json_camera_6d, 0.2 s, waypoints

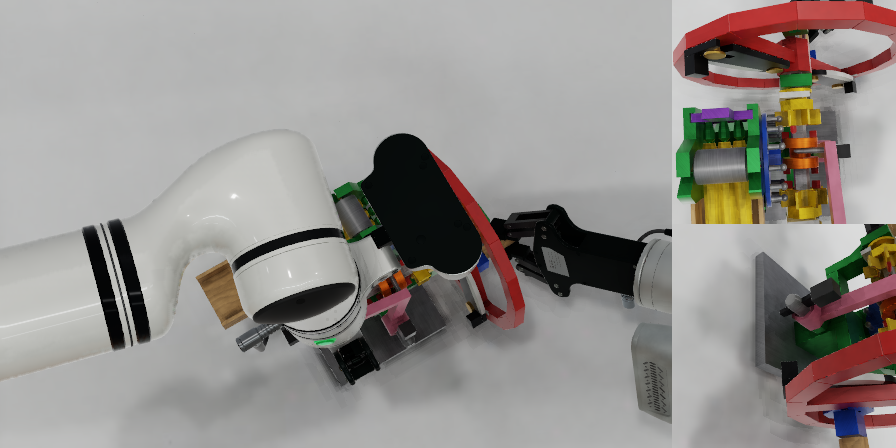R 152 14 912, -77 -19 60, -31 -72 -62, 18. L 5 86 798, 9 24 97, 48 84 -25, 24. Camera 935, 0 -27 -96
{"right": {"position": [0.152, 0.014, 0.912], "rotation": [-0.553, 0.664, -0.504, -0.306, -0.724, -0.618], "gripper": 0.018}, "left": {"position": [0.005, 0.086, 0.798], "rotation": [0.872, -0.487, 0.039, 0.480, 0.840, -0.252], "gripper": 0.024}}

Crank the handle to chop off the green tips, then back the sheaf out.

{"right": {"position": [0.167, 0.033, 0.886], "rotation": [-0.552, 0.663, -0.506, -0.308, -0.726, -0.614], "gripper": 0.000}, "left": {"position": [0.011, 0.083, 0.797], "rotation": [0.879, -0.472, 0.071, 0.474, 0.844, -0.251], "gripper": 0.000}}
